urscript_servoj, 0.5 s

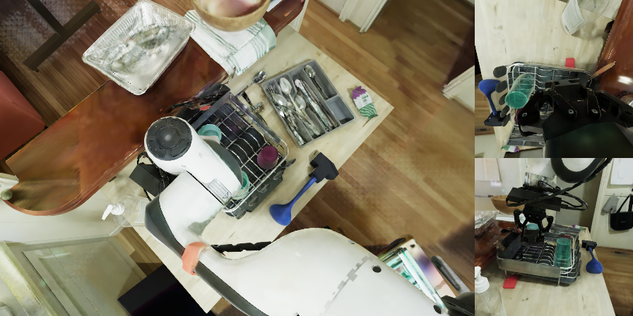R joints 34 25 -13 -99 7 132 84, 653 266 239, 16 6 -99, 90 40 17, 56. Camera 442 217 915, 23 -13 -97, -49 -87 0
servoj([0.5906, 0.4341, -0.2302, -1.7222, 0.1154, 2.3114, 1.4638])
rq_move(84)

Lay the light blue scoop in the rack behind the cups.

servoj([0.5628, 0.6476, -0.2359, -1.5790, 0.1691, 2.3737, 1.5500])
rq_move(206)
